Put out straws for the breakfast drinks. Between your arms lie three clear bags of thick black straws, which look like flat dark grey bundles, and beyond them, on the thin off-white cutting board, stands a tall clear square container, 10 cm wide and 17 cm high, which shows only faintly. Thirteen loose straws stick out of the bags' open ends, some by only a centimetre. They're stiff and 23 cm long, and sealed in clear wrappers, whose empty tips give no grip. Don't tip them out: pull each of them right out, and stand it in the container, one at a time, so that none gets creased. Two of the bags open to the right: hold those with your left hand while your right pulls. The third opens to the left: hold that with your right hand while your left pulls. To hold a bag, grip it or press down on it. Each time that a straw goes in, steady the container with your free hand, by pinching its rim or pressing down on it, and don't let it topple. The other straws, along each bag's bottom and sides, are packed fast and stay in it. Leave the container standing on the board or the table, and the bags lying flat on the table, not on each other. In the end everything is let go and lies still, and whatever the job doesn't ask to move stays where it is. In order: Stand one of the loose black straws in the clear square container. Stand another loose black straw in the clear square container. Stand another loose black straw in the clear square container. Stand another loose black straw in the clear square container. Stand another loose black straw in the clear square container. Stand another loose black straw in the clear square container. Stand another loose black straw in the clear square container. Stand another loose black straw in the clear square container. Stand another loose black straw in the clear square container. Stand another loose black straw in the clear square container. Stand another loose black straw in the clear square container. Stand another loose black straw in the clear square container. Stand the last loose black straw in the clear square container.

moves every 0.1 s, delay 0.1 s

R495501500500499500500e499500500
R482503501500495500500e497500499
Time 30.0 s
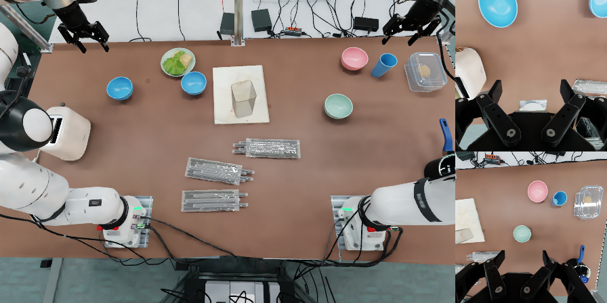C572 R650665400499600495600501491089e641596284 L374666403504598482600495497088e376600296

R461507501500489500500e493500499
R436511499501482500500e489499497
R413516496501475500500e485499495
R396519489502469500500e482498493
R384521478502465500500e481498490
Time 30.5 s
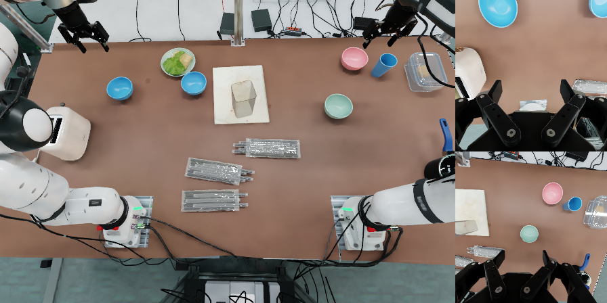C572 R630669400499600495600502510089e638596284 L374666403504598482600495497088e376600296

R378522467502462500500e481497487
R376523453502459500500e482497483
R377523441503457500500e484496480
R382522429503456500500e486496477
R391520420504457500500e489495475
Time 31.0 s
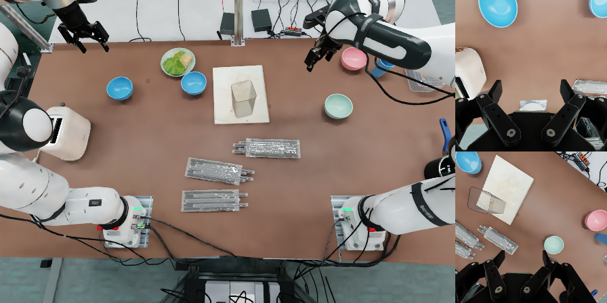C572 R578679386499600495582503557089e629596282 L374666403504598482600495497088e376600296

R403519414504458500500e493495475
R418517412504460500500e496495475
R432515414504463500500e499495477
R447513422504467500500e501496480
R461510433504471500500e503496483
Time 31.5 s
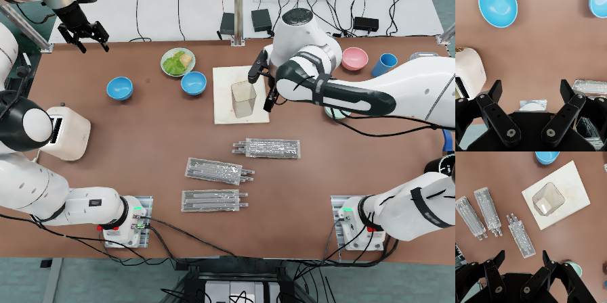C572 R537688353499600496543503590089e624596275 L374666403504598482600495497088e376600296

R474507448504477500500e505497486
R488503468503484500500e507497490
R500499487503491500500e508497494
R506497500503495500500
R508495505503498500500
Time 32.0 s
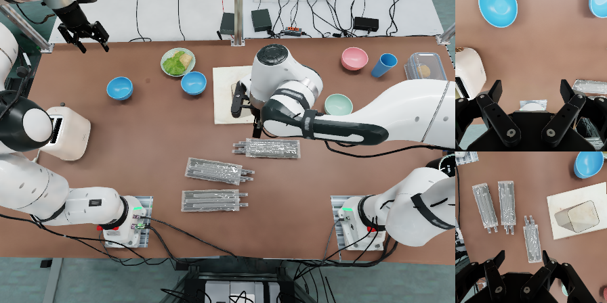C572 R525691335500600498520502598089e622595272 L374666403504598482600495497088e376600296

R508495504503498500500
R507495502502498500500
R506495501502498500500
R505496500
R504497500
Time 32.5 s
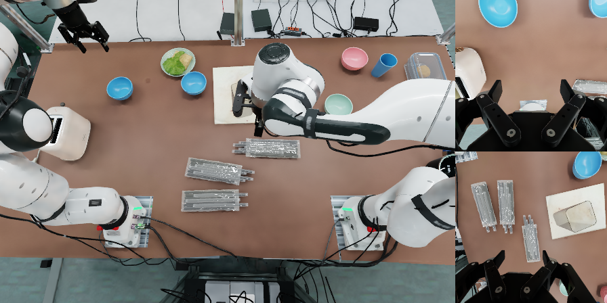C572 R526691336500600499519501598089e623595271 L374666403504598482600495497088e376600296

R502499499
hold
hold
hold
hold
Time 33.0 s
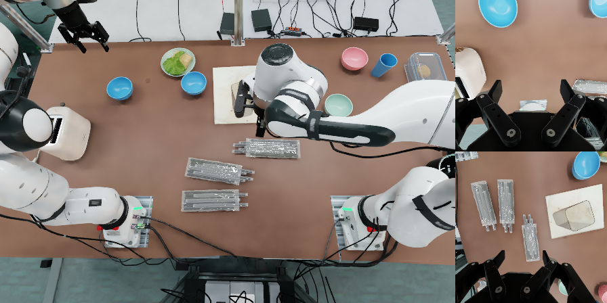C572 R527690335500600500518500598089e624594270 L374666403504598482600495497088e376600296

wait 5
L503501500500501499500e500500500
L512504500500504497500e502499499
L525508499501508494500e504499497
L543513497502513490500e506497494
L558518495503518487500e508496491
L571521490504521483500e510495487
L581522484505524480500e511493483
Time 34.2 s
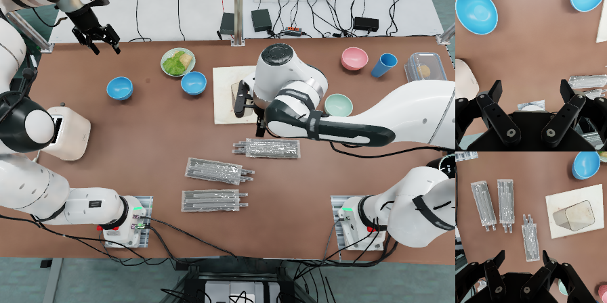C572 R527690335500600500518500598089e624594270 L387670403512598482598485484088e378599296

L588522476506526478500e511491478
L593521469508527476500e511490473
L595520461509527474500e510489469
L595519454511527473500e508488466
L593519447512526472500e506488464
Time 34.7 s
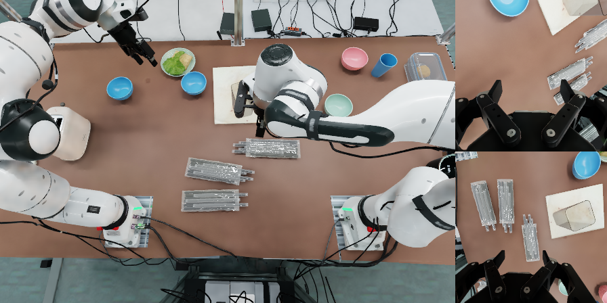C572 R527691335500600500518500598089e624595270 L424680396535591479578459452088e382598292

L589519442513524472500e503488463
L583520437513521473500e500489462
L574521434514518474500e497489462
L565522431515516475500e494490462
L555524429515513477500e491491463
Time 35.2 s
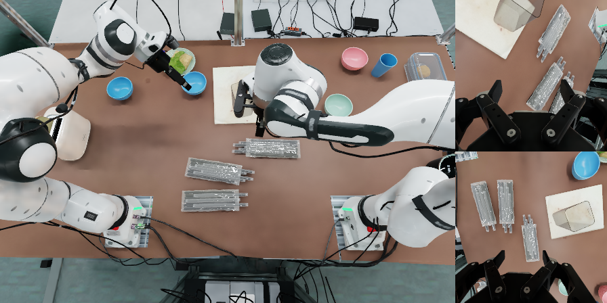C572 R527690336500600500518500598089e624595271 L460689376559577476541446427088e385596284

L544526427515511480500e488491464
L532528427515508483500e484492465
L521530428514506485500e481493467
L510532428514505488500e478494470
L499534430513504491500e476495472
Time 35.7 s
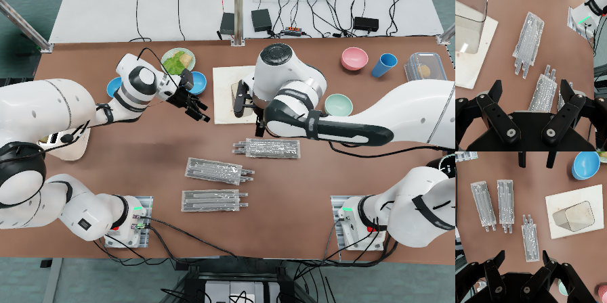C572 R527690336500600500518500598089e624595271 L479703350573564478517452414088e385594276

L491534432512503494500e474496475
L484533435512503496500e473496477
L479531439511503498500e472497480
L475529443510503500500e472498482
L473525448508502500500e472498484
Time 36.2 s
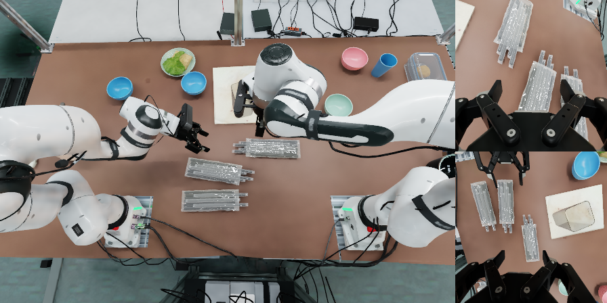C572 R527690336500600500518500598089e624595271 L476721327575564483510463407088e381593271

L474520454507502501500e473499486
L476515462506502500500e474499488
L480508471506502500500e476499489
L486501480504501499500e478500491
L492495488503500498500e480500492
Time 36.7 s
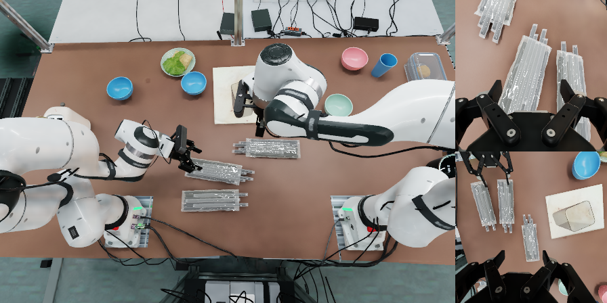C572 R527690336500600500518500598089e624595271 L467732312571568484508470405088e378593269

L496492493503500497500
L498491496503500497500
L499491497502499497500
L499491497502499497500
L499491497502499497500
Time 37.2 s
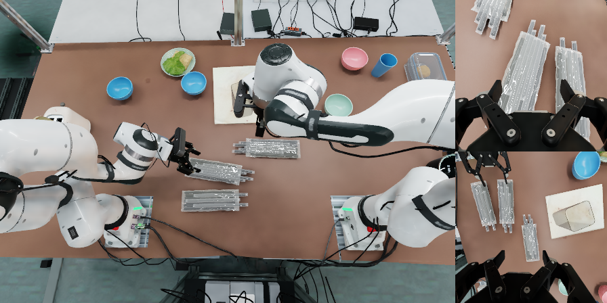C572 R527690336500600500518500598089e624595271 L466732311571568485508471405088e377593269

L499491496
L499493497
L499495498
L499498500
hold
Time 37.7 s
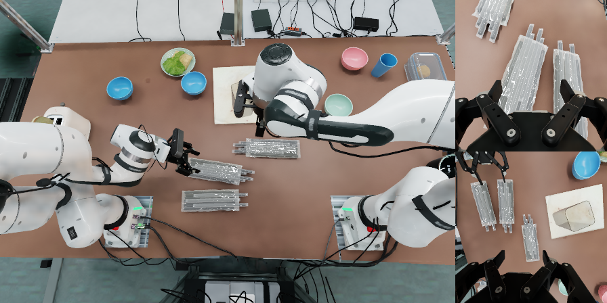C572 R527690336500600500518500598089e624595271 L466730310573567486508472404088e373593267

L500502501
L501502501
L501502501
L501502501
L501502501
L501502501
L501502501
L501502501
R500511494500500501494 L503504502500500500491
R499521489500500501494 L504506503501500500491
R499534482500500501487 L506509504501501499477
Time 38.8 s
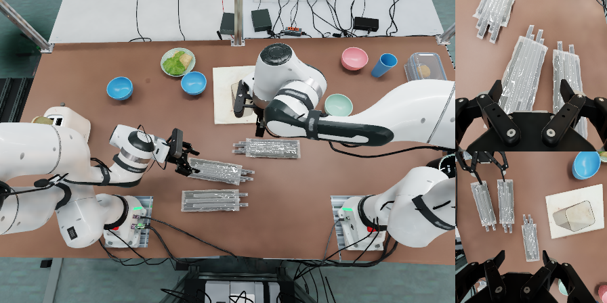C572 R527691335501600499518500598086e623595271 L466729310574566487508472404083e373593267

R497543476501500501493 L508512505501501498486
R497547472501501501486 L511514506501501498470
R497548471501501501492 L513515507501501497483
R498546472501501501486 L513516508501501497468
R498545473501501501492 L513517508501501497483
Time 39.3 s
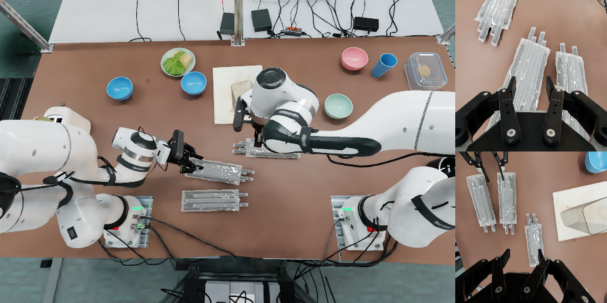C572 R526705328501600499518501598069e622595271 L468732311576564489507475404048e377593269

R498545473501501501486 L512517508500501497471
R498545473501501501492 L511518507500501497485
R499545473501501501486 L508517507500501498477
R499545474501501501492 L506518506500500498490
R499544474501501501486 L504517505500500499486
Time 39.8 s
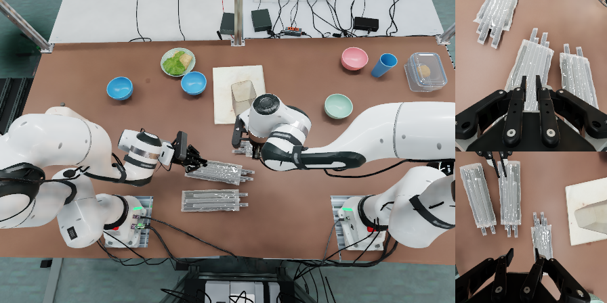C572 R525721319501600499518501598051e617596272 L471737312578562489506476403013e386594274

R499544474501500501492 L503516504499500499494
R500544474502500501486 L501516503499501500492
R500543474502500501492 L500515502
R501532481502501501493 L500512503
R501528484502501501494 L500510502499500500500
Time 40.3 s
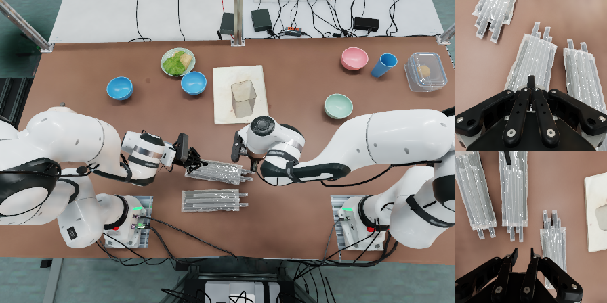C572 R524737311501600498518502598034e611599274 L470742312577563489506476403000e392595276

R501525487502501501494 L500509503
R502523488502500501494 L500508502498500500500
R502522488 L500507502
R502520490 L501506502
R502517492 L501505502
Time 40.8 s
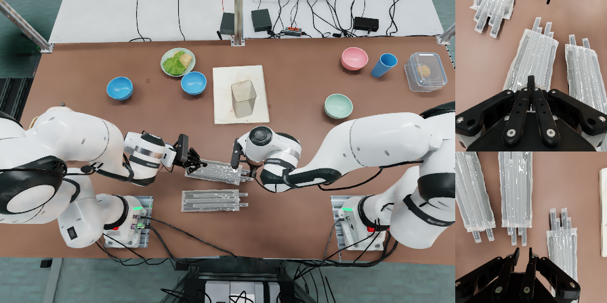C572 R523745307501600498518501598027e606601276 L470744311576564489506475403000e394595277

R502514494 L501505502
R503513494 L501505502
R503512494 L501505502
R503512494 L501504502499500500500
R503511494 L501504502
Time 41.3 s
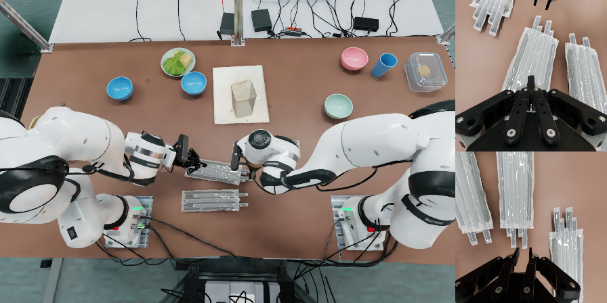C572 R523750306501600498518501598027e603603277 L469745311576564488506475403000e395596278

R503508495 L501504503
R503506495 L501504503
R503504495 L501503502
R503503496 L501503501
R503502496
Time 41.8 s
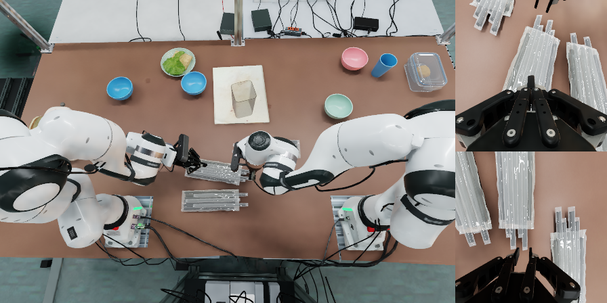C572 R523751306501600498518502598027e602604278 L469745312576564488506475403000e396596278

R503502496
R503502495
R503501497
R502499499 L500498500
R502498501
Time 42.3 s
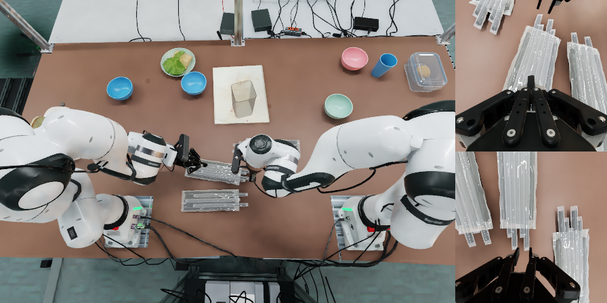C572 R524753304500600500518500598027e602604277 L470746312576564488506474404000e397596279

R501497502
R501497502
R501497501
R501497500
R501497500
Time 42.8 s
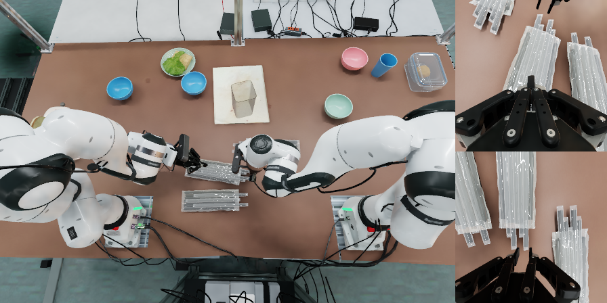C572 R524753305500600500518500598027e602604277 L470746312576564488506474404000e397596279

R501498500
hold
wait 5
R500509500 L496504498499500501500
R500518500 L492510496498500502500
R498526501 L490513495498500503500
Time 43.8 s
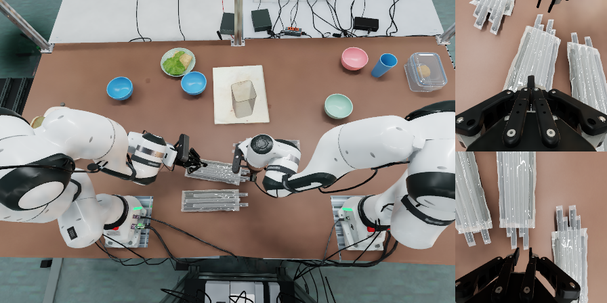C572 R524752305500600500518500598027e602604277 L470746312576564488506474404000e397597279

R495533502 L488517493498500504500
R488531503 L487519492497500505500
R483526503 L487521492497500505500
R482517503 L487521493497500505500
R483511504 L488520494497500505500
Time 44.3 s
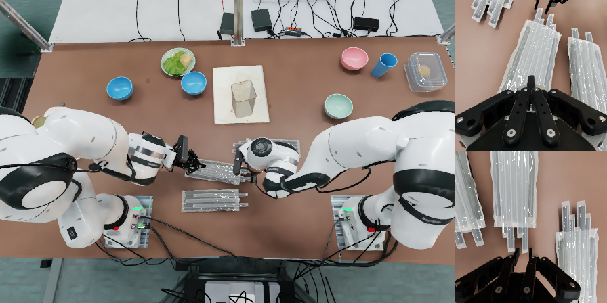C572 R525759305501600500518500598027e598606279 L467748311575565487507473404000e398597279

R486508504 L489519494498500505500
R488508504 L490517495498500504500
R490508503 L492514496498500503500
R490508503 L493513496498500503500
R492508502500501500473 L493512496498500503500
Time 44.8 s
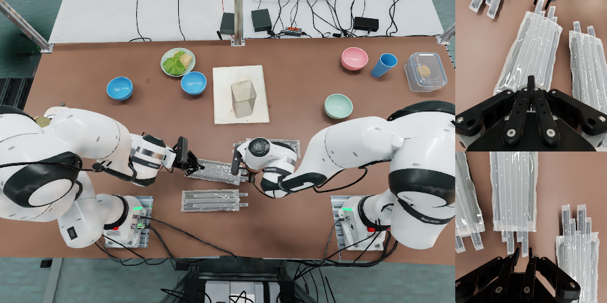C572 R523760305500600500518500598027e597607279 L466751310573567487508472404000e400597280

R494507502500500500473 L493512496498500503500
R497505501500500500473 L493512496498500503500
R499502501500500501489 L493512496498500503500
R501500500500500500491 L493512497499500503500
R502500499500500500491 L494512497499500503500
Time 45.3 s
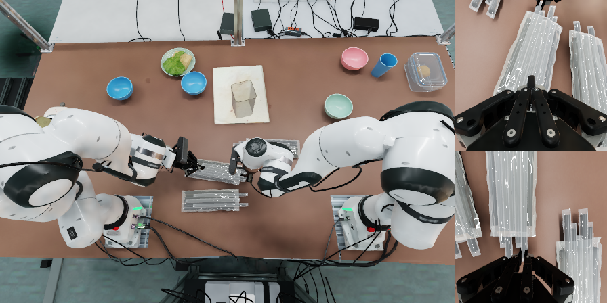C572 R521762306500600500518500598009e595609280 L466751310573567487508472404000e400598280

R506489497500500500491 L492511496499500503500
R509478495 L489511495499500503500
R519478491 L490511495499500503500
R530480488 L490511495499500503500
R543483484 L490511495499500503500
R552486483 L490511495499500503500
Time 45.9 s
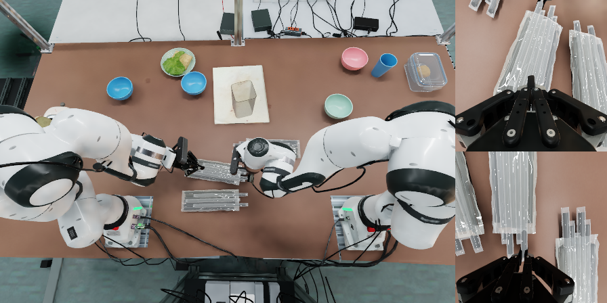C572 R523760305500600500518500598009e597607279 L466751310573567486508472404000e400598280

R555488485 L490511495499500503500
R557488488 L490511495499500503500
R558488491 L490511495499500503500
R558488493 L490511495499500503500
R557486494 L490511495499500503500
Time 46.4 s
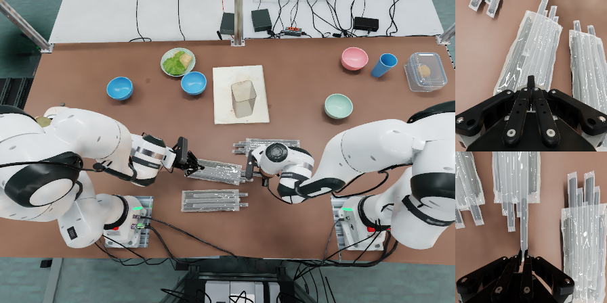C572 R540760300501600500519500598009e605602276 L466751310573567486508472404000e400598280

R556484493 L490511495499500503500
R556481494 L490511495499500503500
R556480495 L490511495499500503500
R553477503 L490511495499500503500
R549475510 L490511495499500503500
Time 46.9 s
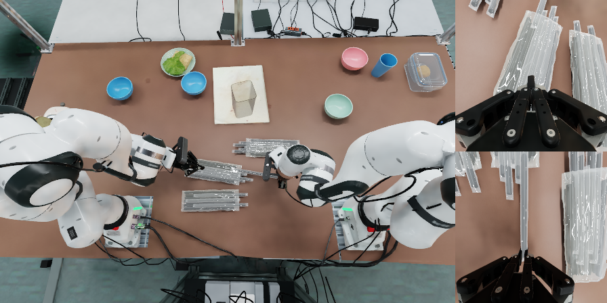C572 R557758298502600500519500598009e615597272 L466751310573567486508472404000e400598280

R536465508 L490511495499500503500
R525457502 L490511495499500503500
R513454498499497500491 L496500498500500500500
R506453497499496500491 L502489501501500497500
R500459500499493498491 L510477505503500494500
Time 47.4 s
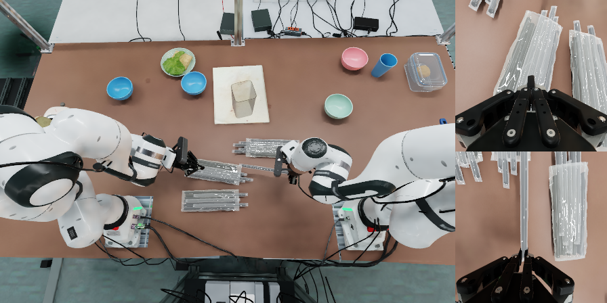C572 R566748301503600501518499598009e629593266 L466751310573567486508472404000e399597280

R493465504499491497491 L517464508505501491500
R489470507499490496491 L524452512506500489500
R491480504499492496491 L521456511505500490500
R485473515500487493491 L523450518506499488500
R479465525500482490491 L525447524506499487500
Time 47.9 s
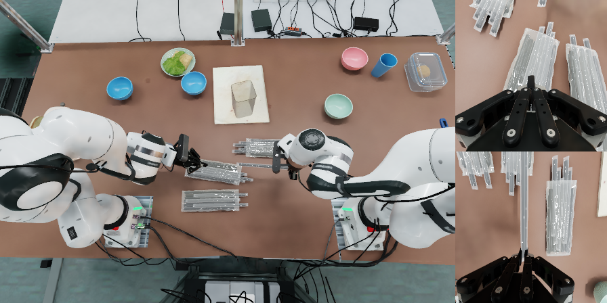C572 R563737304506600501510498600009e636592262 L471744312577562488506475403000e396596279

R475461531501480489491 L522452530505499488500
R473462533500480489491 L518458532504499489500
R474467531500481489491 L513466532503499491500
R483480520499486491491 L509474523502499493500
R483481520500486492491 L509477523501499494500
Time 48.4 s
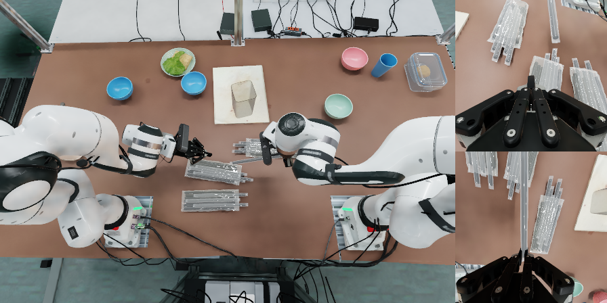C572 R555723316517598506489495599009e633593264 L476733321584554492504479402000e391595278

R483479521500484492491 L510478525501499494500
R481472524501482491491 L511478529501499494500
R479468527501481491491 L512479533501498494500
R477466528501481491491 L512481534500498494500
R477468528501481492491 L512484534500499495500
